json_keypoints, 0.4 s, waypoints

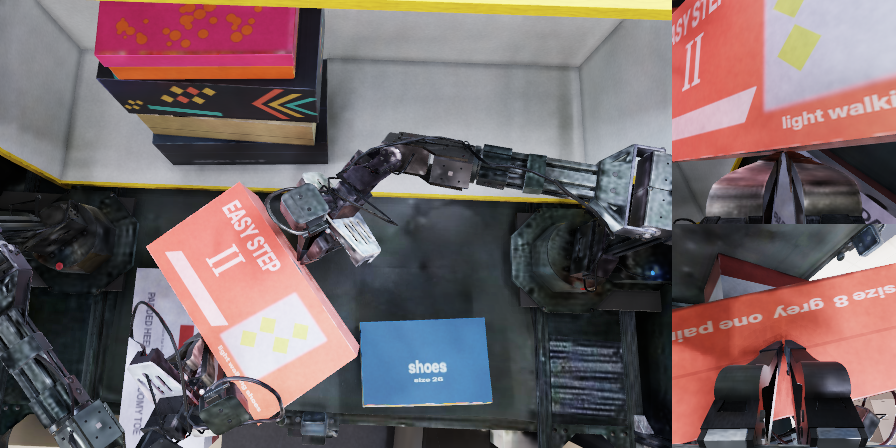R -47 21 254, -55 54 -63, -79 -58 20, 0. L -169 157 255, 75 -19 -63, -64 -45 -63, 0. Camera -147 -29 989, 20 1 -98, 4 -100 0
{"right": {"points": [19.5, -44.1, 329.8, -39.1, 26.3, 251.6, -54.9, 14.8, 255.6]}, "left": {"points": [-259.2, 179.0, 331.0, -175.3, 152.2, 248.8, -162.6, 161.2, 261.3]}}

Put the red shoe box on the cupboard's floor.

{"right": {"points": [26.0, -85.9, 336.9, -32.6, -18.5, 256.1, -48.3, -30.2, 260.3]}, "left": {"points": [-208.2, 115.6, 332.6, -121.1, 88.6, 253.9, -109.0, 98.5, 266.4]}}
